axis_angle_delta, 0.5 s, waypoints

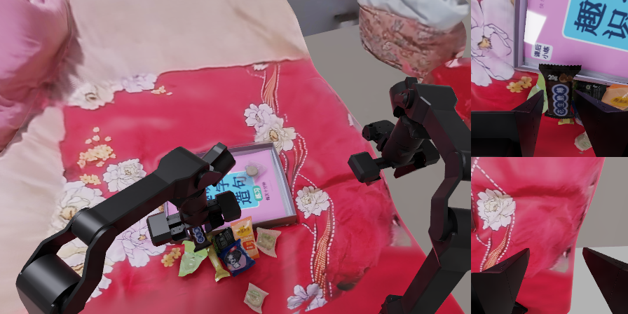R 321 -402 108, -3 0 -100, 14 -99 -1, 69. L 274 32 62, -3 2 -100, 21 -98 -3, 37. Camera -57 -3 803, 57 -9 -82, -15 -99 0

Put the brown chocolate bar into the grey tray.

right position: 0.0 0.0 0.0; rotation: -0.22 -0.93 0.30 0.1; gripper: 7.0
left position: 8.8 -0.5 -0.8; rotation: 0.02 0.02 1.00 8.2; gripper: 3.2
